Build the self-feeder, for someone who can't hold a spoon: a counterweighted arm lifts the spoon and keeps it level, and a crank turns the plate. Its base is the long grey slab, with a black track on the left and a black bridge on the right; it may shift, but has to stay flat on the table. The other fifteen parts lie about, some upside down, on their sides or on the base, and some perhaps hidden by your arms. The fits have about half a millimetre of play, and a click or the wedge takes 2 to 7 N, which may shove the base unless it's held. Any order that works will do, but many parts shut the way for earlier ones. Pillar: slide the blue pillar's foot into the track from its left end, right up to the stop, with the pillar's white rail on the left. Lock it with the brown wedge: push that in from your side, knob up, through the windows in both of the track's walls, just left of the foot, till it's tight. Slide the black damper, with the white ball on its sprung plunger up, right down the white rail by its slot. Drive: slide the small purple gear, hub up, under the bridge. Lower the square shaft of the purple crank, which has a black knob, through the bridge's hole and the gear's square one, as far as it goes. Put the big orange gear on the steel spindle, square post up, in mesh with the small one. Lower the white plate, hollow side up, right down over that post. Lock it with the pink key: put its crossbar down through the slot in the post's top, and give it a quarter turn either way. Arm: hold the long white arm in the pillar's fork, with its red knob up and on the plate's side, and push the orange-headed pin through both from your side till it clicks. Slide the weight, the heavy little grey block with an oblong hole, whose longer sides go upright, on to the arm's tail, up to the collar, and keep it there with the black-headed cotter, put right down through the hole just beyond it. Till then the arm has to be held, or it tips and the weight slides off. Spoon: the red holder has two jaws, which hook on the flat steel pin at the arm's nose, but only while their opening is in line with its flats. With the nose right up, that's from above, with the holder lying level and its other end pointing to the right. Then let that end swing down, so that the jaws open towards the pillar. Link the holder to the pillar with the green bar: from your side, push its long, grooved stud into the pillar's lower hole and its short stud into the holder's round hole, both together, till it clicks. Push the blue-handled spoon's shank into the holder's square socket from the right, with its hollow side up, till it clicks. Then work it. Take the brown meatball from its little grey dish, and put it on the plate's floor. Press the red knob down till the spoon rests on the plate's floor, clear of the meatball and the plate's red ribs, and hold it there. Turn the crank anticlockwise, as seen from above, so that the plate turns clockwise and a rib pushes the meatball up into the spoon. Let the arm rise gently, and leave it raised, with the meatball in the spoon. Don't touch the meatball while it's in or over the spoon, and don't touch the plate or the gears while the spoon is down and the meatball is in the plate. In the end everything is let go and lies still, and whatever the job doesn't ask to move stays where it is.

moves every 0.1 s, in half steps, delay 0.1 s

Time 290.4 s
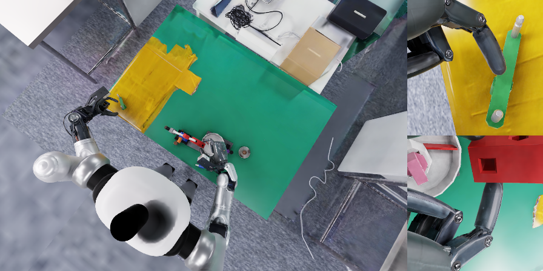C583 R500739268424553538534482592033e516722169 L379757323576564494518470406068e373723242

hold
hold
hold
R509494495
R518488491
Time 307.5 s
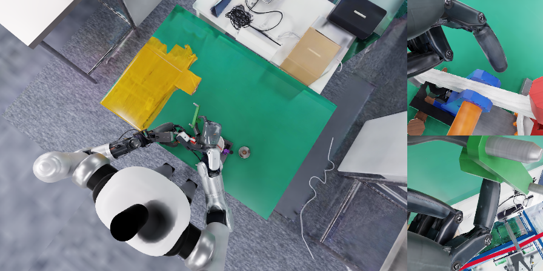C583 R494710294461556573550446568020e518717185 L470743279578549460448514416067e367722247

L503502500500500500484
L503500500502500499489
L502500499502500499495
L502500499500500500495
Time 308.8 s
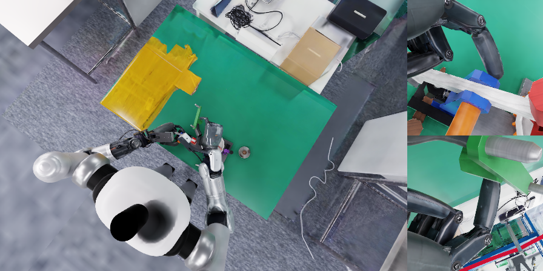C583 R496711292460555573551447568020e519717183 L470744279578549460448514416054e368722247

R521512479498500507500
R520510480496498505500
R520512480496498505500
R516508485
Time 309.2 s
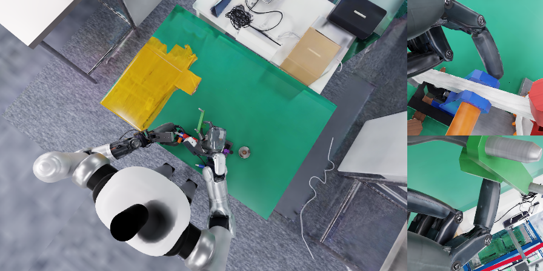C583 R500713289457555572553451569020e521718179 L470744279578549460448514416054e368722247

R512512483498500507500
R509516478497498512500
R509520475495498514500
R510520477495500514500
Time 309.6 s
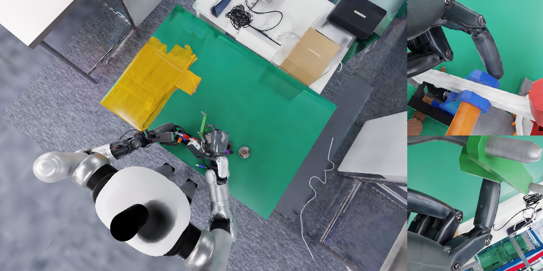C583 R502716285453553571555456570020e522719175 L470744279578549460448514416054e368722247

R510518477495500514500
R507512482497498510500
R505512484496498511500
R505516481493500518500
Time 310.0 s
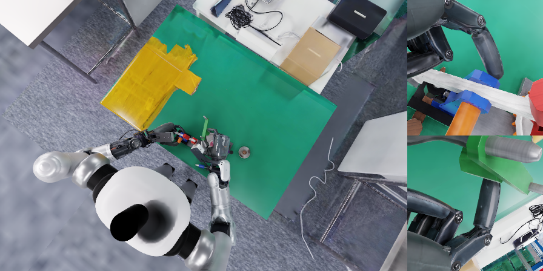C583 R504718281448551569559463572020e522720171 L470744279578549460448514416054e368722247

R506520475492500519500
R505520476493500518500
R506520478493500518500
R503520478493500520500
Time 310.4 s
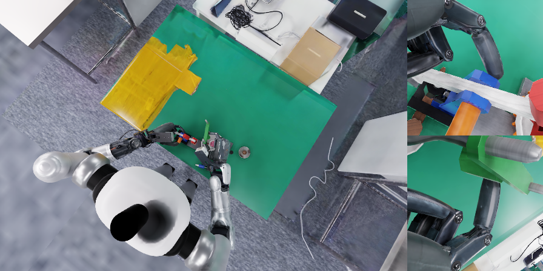C583 R505722277442547566563474573020e521721167 L470744279578549460448514416054e368722247

R503520478491502522500
R502516483494500515500
R502516483492500516500
R503518480490502520500
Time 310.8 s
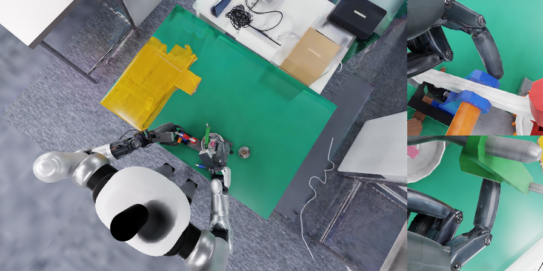C583 R506725273436542564566487574020e519722163 L470744279578549460448514416054e368722247

R501522479490504523500
R500524480488504524500
R498524481487502525500
R497520482489502521500
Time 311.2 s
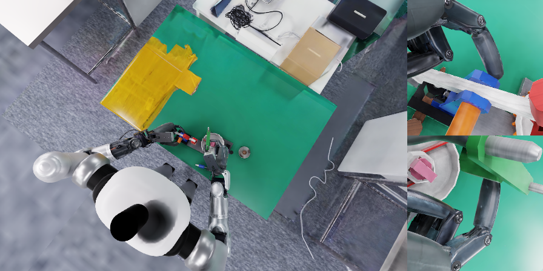C583 R506730269431536563568504573020e517723159 L470744279578549460448514416054e368722247

R497520482489502521500
R494522482487502525500
R496518485487502523500
R493518485487504523500
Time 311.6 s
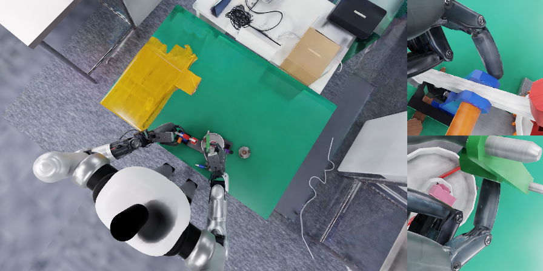C583 R506734266426530561567521571020e514723156 L470744279578549460448514416054e368722247

R491520485485504524500
R489520486487502520500
R490518487487502520500
R489518486485502524500
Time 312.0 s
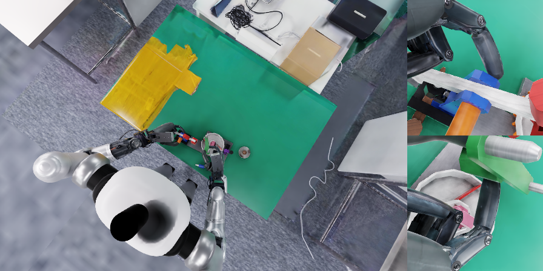C583 R504738263424524560564538566020e512724154 L470744279578549460448514416054e368722247

R487516487487500520500
R486516488487500520500
R483516488485502524500
R483514488486502521500
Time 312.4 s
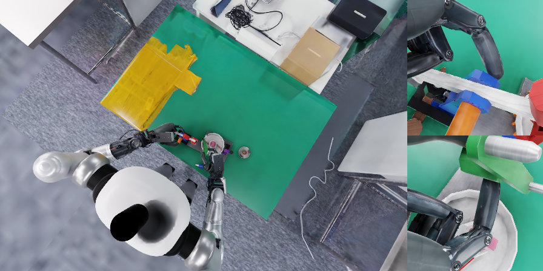C583 R502742261421518558558554561020e509724152 L470744279578549460448514416054e368722247

R481514489486500521500
R481514489484500522500
R480512490487500520500
R478510491487498520500e506500495
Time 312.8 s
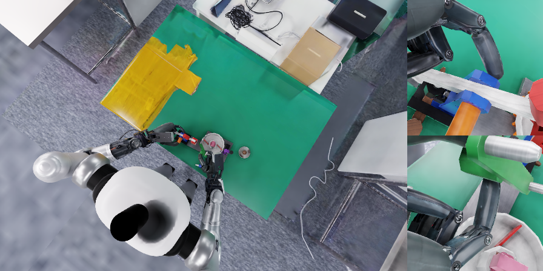C583 R498745258419513557548569554020e506724151 L470744279578549460448514416054e368722247

R475510491486498521500e513498497
R475510491483496518500
R474506492486496518500
R472504494487496520500
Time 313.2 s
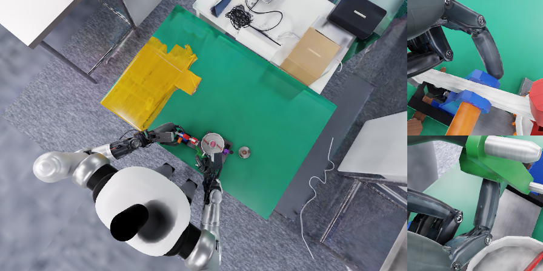C583 R493747256416507554537580547020e507724151 L470744279578549460448514416054e368722247

R470504493487496520500e518498501
R479502496491498512500e531498501
R482502496492496509500
R476498498490496513500
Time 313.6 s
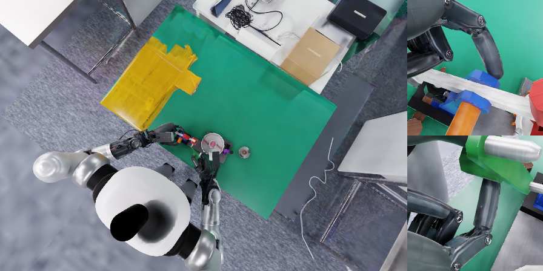C583 R488748255415501552526588541020e510724151 L470744279578549460448514416054e368722247

R472498499489496516500e526498511
R474496499493494513500
R487498500496496505500
R487498503496498505500e527496512
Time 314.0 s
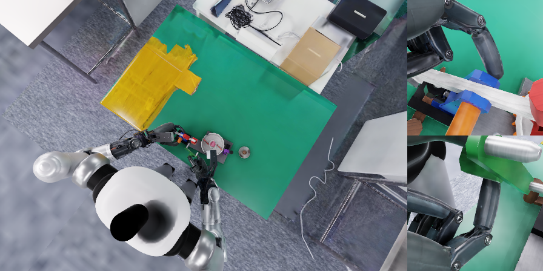C583 R483747255413496549516592535020e513723153 L470744279578549460448514416054e368722247

R484498505495496506500e532496516
R486498505496494505500
R486496505495496506500
R484496505495498506500
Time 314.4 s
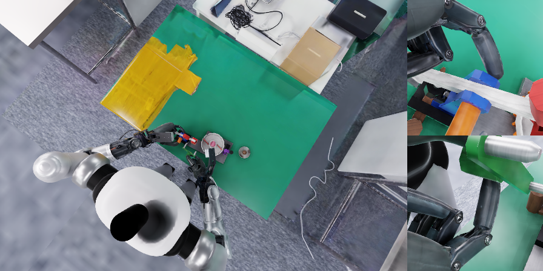C583 R481747256412494548511594532020e517723155 L470744279578549460448514416054e368722247

R485494507496498505500e528494516
R486496505498498504500e536492518
R494498502498496501500
R491498502498498504500
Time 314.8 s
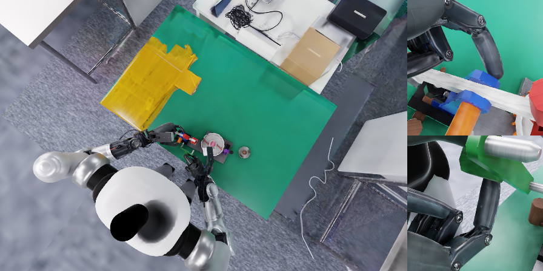C583 R478746257412491546506595530020e520722158 L470744279578549460448514416054e368722247

R494500502
R495498504e528490516
R494498505e537488522
R498498507500498497500
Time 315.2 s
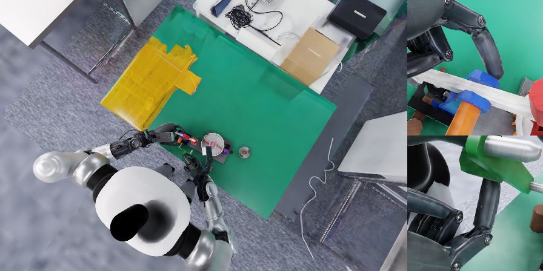C583 R476746257412490546504596529020e523721160 L470744279578549460448514416054e368722247

R495498506500498500500
R495498506
R493498508500498503500e520490520
R493498508e524488522
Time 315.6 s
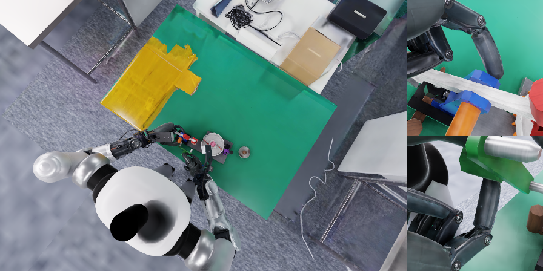C583 R475746258412489546503596529020e525720163 L470744279578549460448514416054e368722247

R499500508
R495498506498498501500
R495498506
R496498505
